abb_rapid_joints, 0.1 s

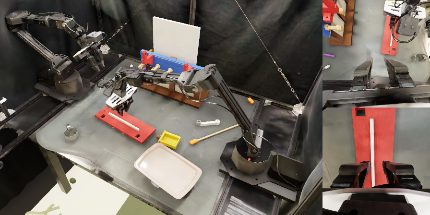R joints 6 40 -30 -2 74 14, -54 83 79, 4 11 -99, 99 -12 2, 25. L joints 8 -55 52 -1 58 2, 32 261 207, 5 -57 -82, -99 -11 2, 30. Camera -682 -461 855, 64 36 -68, 49 -87 0
T_ROB_R: MoveAbsJ [5.7,39.5,-29.6,-2.4,73.6,14.0], vmax, fine, tool0;
T_ROB_R: g_MoveTo 24.8;
T_ROB_L: MoveAbsJ [8.0,-54.7,51.6,-1.4,57.6,2.3], vmax, fine, tool0;
T_ROB_L: g_MoveTo 30.0;

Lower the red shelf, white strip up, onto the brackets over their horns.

T_ROB_R: MoveAbsJ [6.0,39.7,-29.4,-1.7,72.3,13.2], vmax, fine, tool0;
T_ROB_R: g_MoveTo 25.6;
T_ROB_L: g_MoveTo 30.8;
